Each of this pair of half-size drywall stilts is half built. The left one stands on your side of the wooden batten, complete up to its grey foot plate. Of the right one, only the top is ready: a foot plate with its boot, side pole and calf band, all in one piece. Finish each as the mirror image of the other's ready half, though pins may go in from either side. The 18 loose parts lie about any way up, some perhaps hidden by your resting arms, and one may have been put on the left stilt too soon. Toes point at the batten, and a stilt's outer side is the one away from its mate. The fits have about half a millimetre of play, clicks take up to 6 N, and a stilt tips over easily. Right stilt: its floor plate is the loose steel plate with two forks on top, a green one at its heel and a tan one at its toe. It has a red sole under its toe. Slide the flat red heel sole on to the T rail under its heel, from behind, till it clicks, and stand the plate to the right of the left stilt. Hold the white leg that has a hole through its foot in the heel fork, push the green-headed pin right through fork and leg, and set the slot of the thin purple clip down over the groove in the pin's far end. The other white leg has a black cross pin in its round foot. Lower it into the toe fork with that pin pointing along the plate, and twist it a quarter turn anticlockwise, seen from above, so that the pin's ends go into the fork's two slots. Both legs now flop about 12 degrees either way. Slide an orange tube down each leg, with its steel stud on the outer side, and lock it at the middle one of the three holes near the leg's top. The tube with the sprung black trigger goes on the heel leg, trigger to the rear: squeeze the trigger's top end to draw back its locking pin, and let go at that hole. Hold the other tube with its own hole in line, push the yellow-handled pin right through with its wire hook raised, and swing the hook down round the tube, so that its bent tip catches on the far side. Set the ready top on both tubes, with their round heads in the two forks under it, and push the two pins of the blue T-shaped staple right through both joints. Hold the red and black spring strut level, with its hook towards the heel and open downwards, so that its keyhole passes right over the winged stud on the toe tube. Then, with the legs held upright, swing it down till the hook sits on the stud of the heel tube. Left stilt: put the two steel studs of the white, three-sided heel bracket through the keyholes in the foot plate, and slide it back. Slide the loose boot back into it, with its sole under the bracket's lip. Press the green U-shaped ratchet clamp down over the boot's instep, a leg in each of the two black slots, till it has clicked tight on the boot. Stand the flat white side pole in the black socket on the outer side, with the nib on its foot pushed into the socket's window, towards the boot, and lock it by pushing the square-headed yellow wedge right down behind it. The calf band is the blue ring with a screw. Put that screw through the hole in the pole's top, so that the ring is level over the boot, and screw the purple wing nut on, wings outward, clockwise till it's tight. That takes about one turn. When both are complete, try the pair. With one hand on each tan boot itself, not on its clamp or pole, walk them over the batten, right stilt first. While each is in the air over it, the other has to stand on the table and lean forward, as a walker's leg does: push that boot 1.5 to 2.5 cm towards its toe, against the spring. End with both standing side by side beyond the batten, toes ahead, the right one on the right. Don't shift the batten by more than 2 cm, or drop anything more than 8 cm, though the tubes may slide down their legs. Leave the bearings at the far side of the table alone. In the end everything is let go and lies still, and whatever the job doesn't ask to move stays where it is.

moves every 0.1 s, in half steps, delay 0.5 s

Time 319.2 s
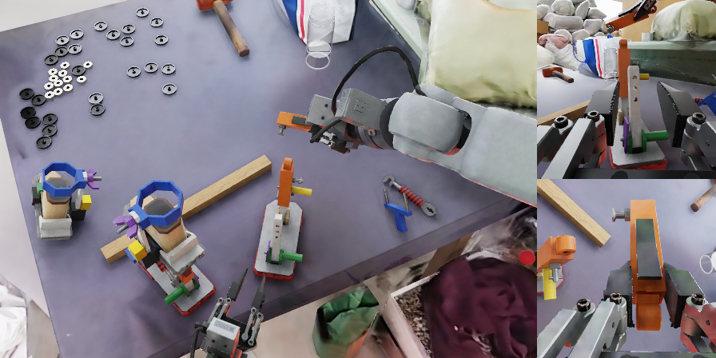C557 R519702408457572554526453584023e627635320 L494724347536484592593501464033e416684226

R484488475504468474490 Le514516479
R486494476503470474490 Le515520473
R487502478502470476490
R489506479502470476490
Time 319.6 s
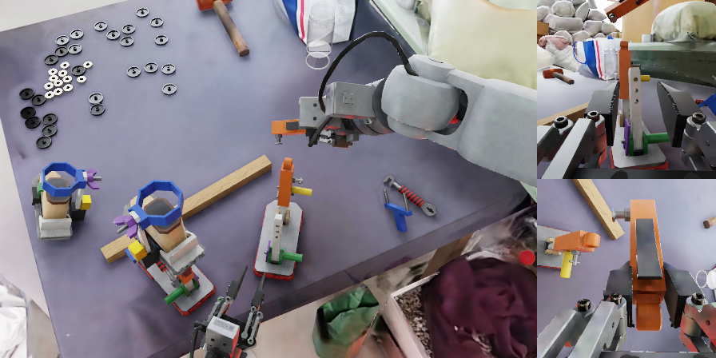C557 R515694402459579546499450586023e624627323 L494723348536483592593501464033e417686223

R493512480503470474490e466468520
R488514481503470474490e464468520 Le513514483
R492518483503470474490 Le516518477
R492520483503470474490
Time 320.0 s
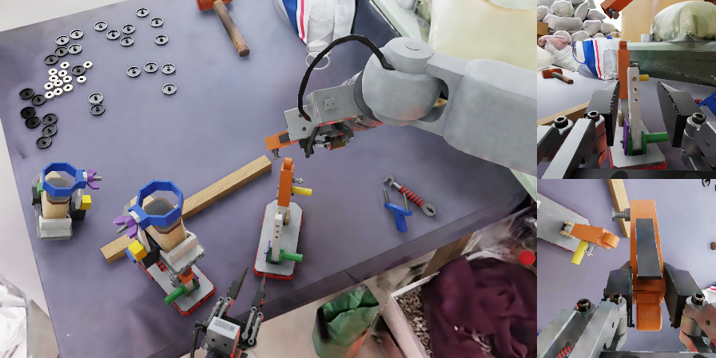C557 R512692396465585539470451582023e619621327 L495723348536484592593501464033e419688220

R494520482503470474490
R492520482503470474490 L504498501
R494520482503470474490 L504498501e514514485
R492520482503470474490 Le517516482
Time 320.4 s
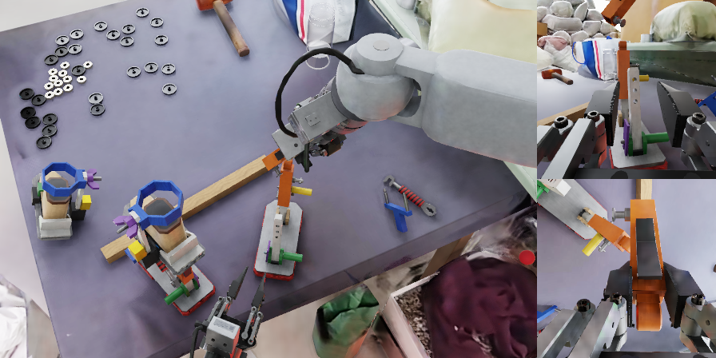C557 R510694391473590533445457571023e612616331 L495723348536484592593501463033e420689218

R494520484503470474490
R492520483503470474490
R496510491502484486490
R496508491503486488490 Le514512487
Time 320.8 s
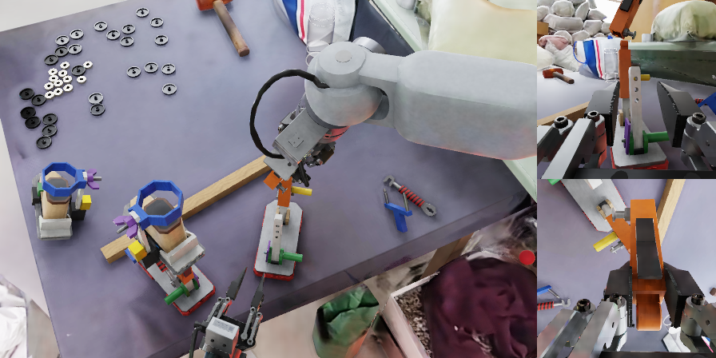C557 R509699387483594530423469556023e604612334 L495723348536484592593501464033e421691216

R498510491502482484490 Le517514484
R495514486500480484490
R499506498502490490490e477476502
R500504498502492490490e477472500
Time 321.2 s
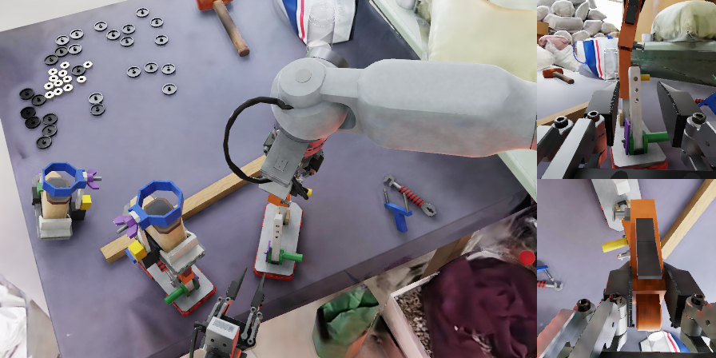C557 R507703383493596528409482539023e595610337 L494723348536484592593501464033e423692214

R499504498503488488490 Le514510487
R498510493501484488490 Le517512484
R500510494501486488490
R499504496502490490490e473478499
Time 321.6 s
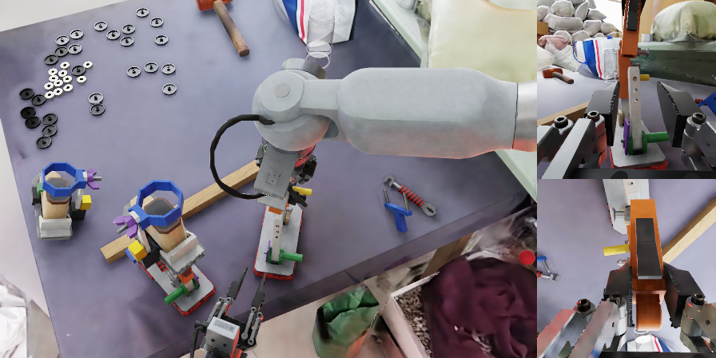C557 R506705381499596529404491528023e590608338 L495723348536484592593501464033e425694211

R500500500501496496490e484478498
R503498505
hold
hold
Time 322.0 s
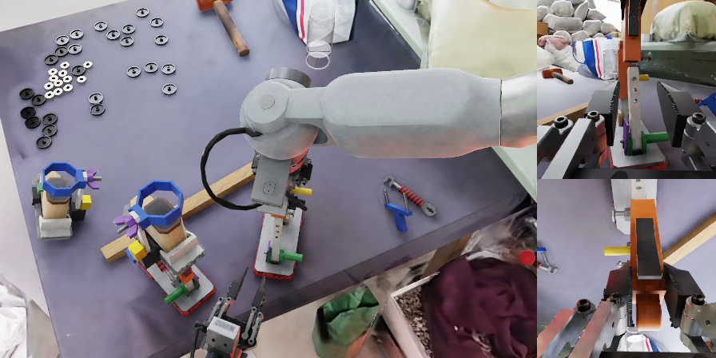C557 R506706380503595530402497519023e586605339 L495723348536484592593501464033e426695210

hold
hold
hold
R498502500502498499490
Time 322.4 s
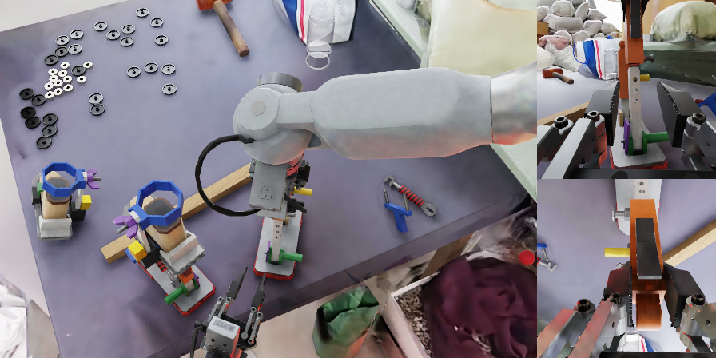C557 R505707379505595530401500516023e583603339 L495723348536484592593501464033e426695210

R496504499
R497502497
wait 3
R499506498
R499512496
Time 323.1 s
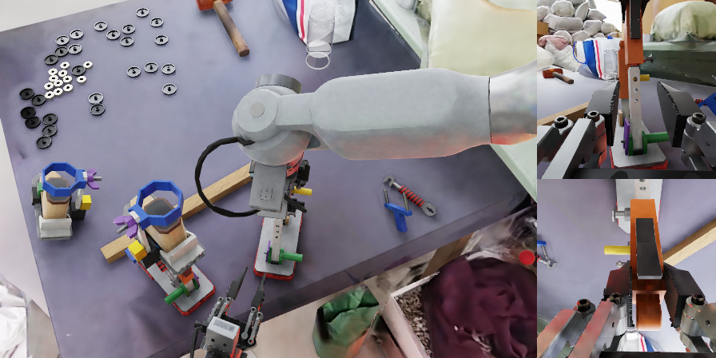C557 R505707380505595531401500516023e583603339 L495723348536484592593501464033e426695210

R499516496
R501516496
R499514496
R499514496e492490498
R501510496e494488499
hold
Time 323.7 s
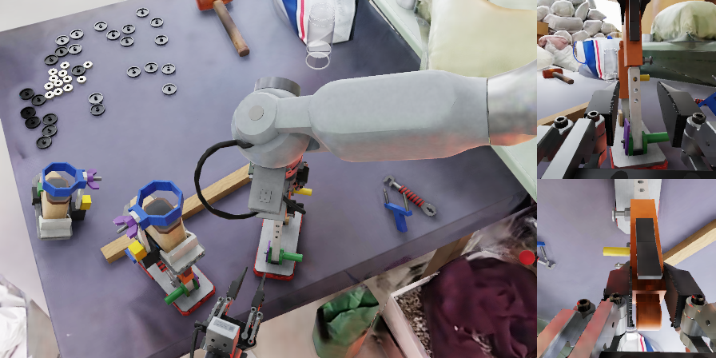C557 R505708379505595531401500516023e582603339 L495723348536484592593501464033e426695210

hold
hold
R499508498
R499516496
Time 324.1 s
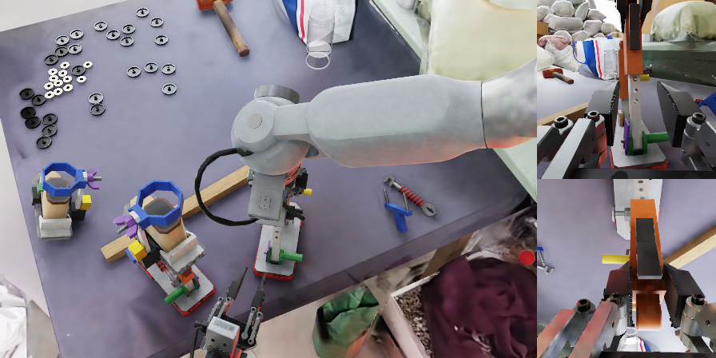C557 R505711379505595531401500515023e581603339 L495723348536484592593501464033e426695210

R500522494
R501516496
R501512496
R499514498
R499518496
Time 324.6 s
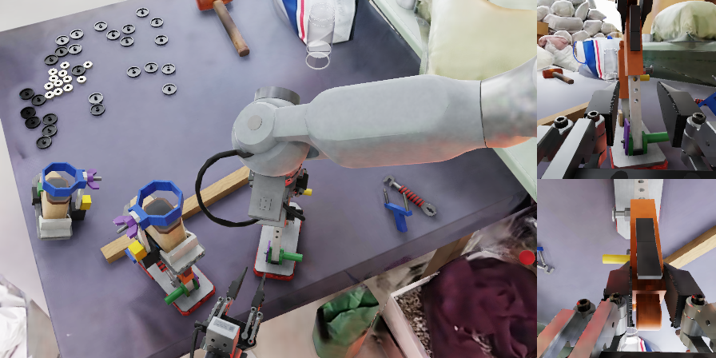C557 R505712379505595532401500516023e581603339 L495723348536484592593501464033e426695210

R501518496
R500512498
R500506498
hold
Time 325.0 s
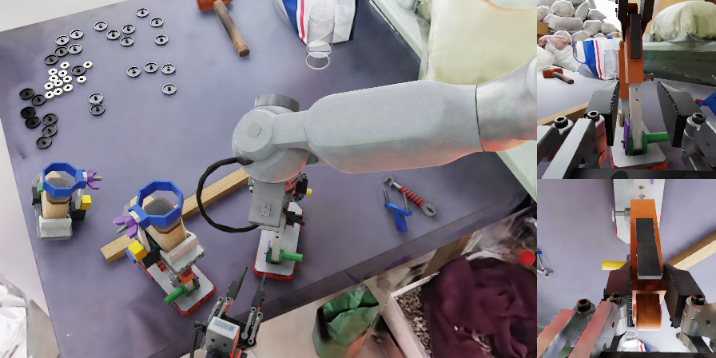C557 R505714378505595531401500516023e580604339 L495723348536484592593501464033e426695210

hold
hold
R500502500500500500514
R500502500500500500514
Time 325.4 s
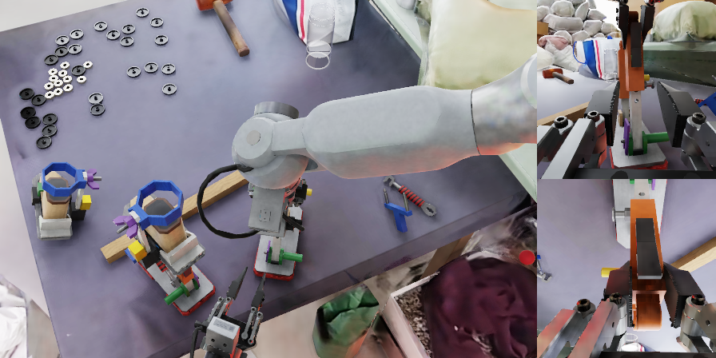C557 R505717377505595531401500515023e580605339 L495723348536484592593501464033e426695210

R500500500500500500512
hold
hold
hold
hold
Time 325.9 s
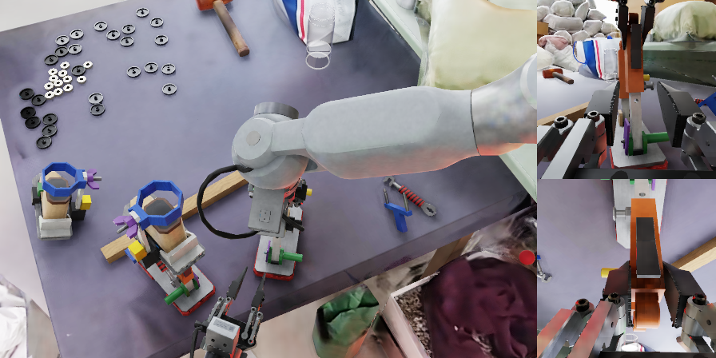C557 R505717377505595531401500515029e580605339 L495723348536484592593501464033e426695210

R498474491
R496448483
R493432486496506507523
R496434491493512511523
R505444505488520514516
R503454511483526518500
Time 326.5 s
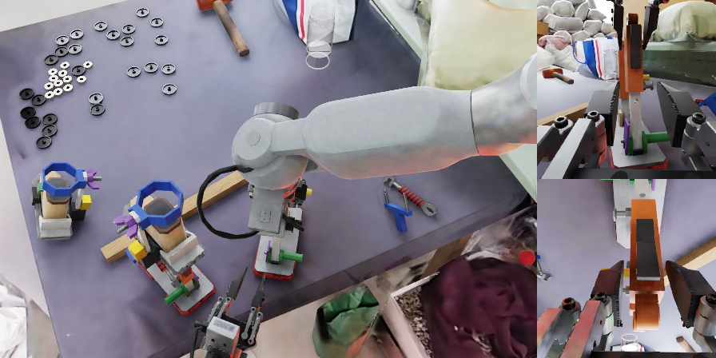C557 R505716377506595531401501516036e580605339 L495723348536484592593501464033e426695210

R509458521483530518500
R509458521485530519500e534488490
R508458518485528519500e532486489
R511458521485528519500
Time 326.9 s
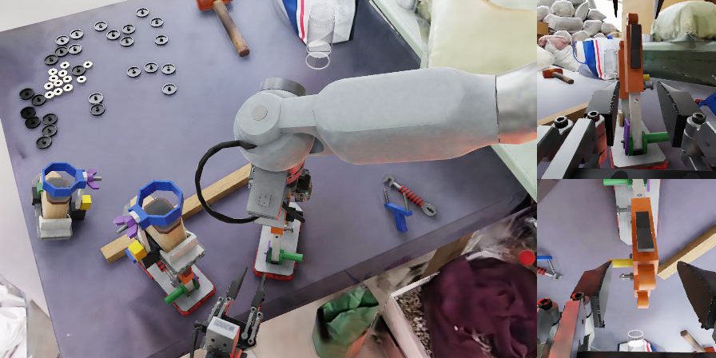C557 R505705374503596527402497522056e585600338 L495723348536484592593501464033e426695210

R512462519483528518500
R508460518483528518500
R508466518483530518500
R508470517483530518500
